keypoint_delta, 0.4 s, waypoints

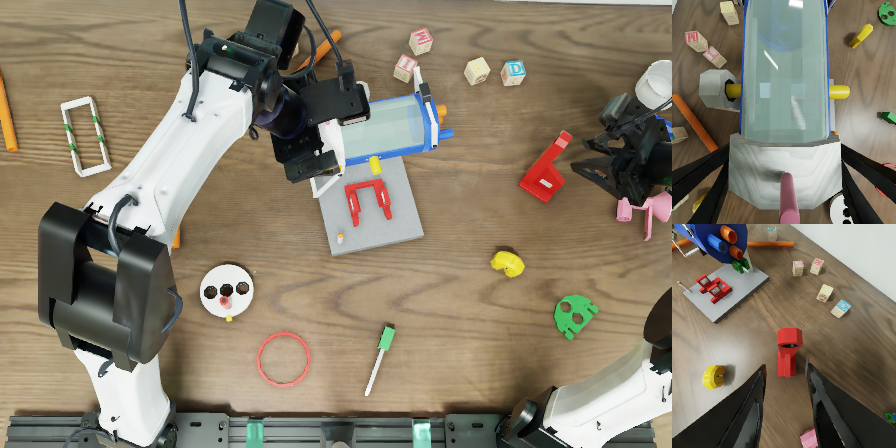R 382 710 342, -56 71 42, 59 -1 81, 40. L 10 701 357, 50 86 11, 23 0 -97, 94. Camera 856, 3 95 32, 100 -4 0

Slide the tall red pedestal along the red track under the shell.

R500500500498501496503500503 L497501513491500540509500460
